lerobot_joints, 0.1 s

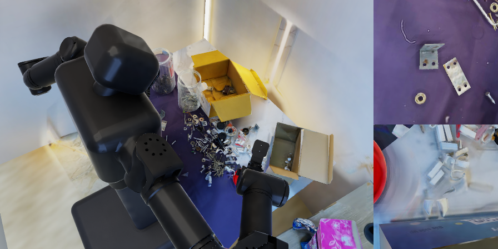R joints -70 -86 89 -130 -82 43 -9, 368 -266 49, 38 31 -87, 63 -78 -1, 26. L joints 49 31 31 -150 -20 30 -89, 181 269 65, 7 -48 -87, -97 -24 5, 26. Camera -70 -553 1097, 27 48 -83, 86 -51 -1
{"right_j1.pos": -70.0, "right_j2.pos": -85.8, "right_j3.pos": 89.4, "right_j4.pos": -129.8, "right_j5.pos": -81.8, "right_j6.pos": 43.0, "right_j7.pos": -8.6, "right_grip.pos": 27, "left_j1.pos": 49.1, "left_j2.pos": 31.2, "left_j3.pos": 31.3, "left_j4.pos": -150.3, "left_j5.pos": -19.6, "left_j6.pos": 29.9, "left_j7.pos": -88.5, "left_grip.pos": 28}

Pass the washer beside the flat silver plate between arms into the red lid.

{"right_j1.pos": -70.0, "right_j2.pos": -85.8, "right_j3.pos": 89.4, "right_j4.pos": -129.8, "right_j5.pos": -81.8, "right_j6.pos": 43.0, "right_j7.pos": -8.6, "right_grip.pos": 27, "left_j1.pos": 47.4, "left_j2.pos": 31.4, "left_j3.pos": 19.8, "left_j4.pos": -151.7, "left_j5.pos": -27.2, "left_j6.pos": 27.2, "left_j7.pos": -87.3, "left_grip.pos": 27}
